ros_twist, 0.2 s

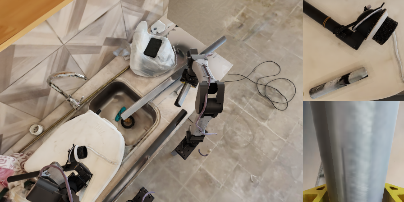R 225 -466 86, -2 0 -100, -97 -26 2, 42. L 270 267 323, 47 -1 -88, -3 -100 -1, 94. Camera 69 30 1071, 23 -25 -94, -74 -67 0

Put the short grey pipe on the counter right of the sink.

right_twist: {linear: {x: 0.007, y: 0.046, z: -0.025}, angular: {x: 0.05, y: 0.02, z: -0.27}}
right_gripper: {position: 0.000}
left_twist: {linear: {x: 0.000, y: 0.000, z: 0.000}, angular: {x: 0.00, y: 0.00, z: 0.00}}
left_gripper: {position: 0.094}
